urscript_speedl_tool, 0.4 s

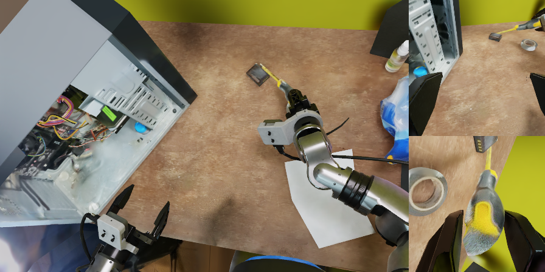R 18 769 241, -15 64 75, -26 -76 60, 34. L -281 681 29, 40 28 87, 91 -3 -41, 82. Camera 866, -23 95 21, 97 24 0

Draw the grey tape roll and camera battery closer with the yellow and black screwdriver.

speedl(in_tool([0.006, -0.027, -0.028, 0.00, 0.09, 0.08]), a=5) # right
rq_move(255) # right
speedl(in_tool([0.000, 0.000, 0.000, 0.00, 0.00, 0.00]), a=5) # left
rq_move(0) # left
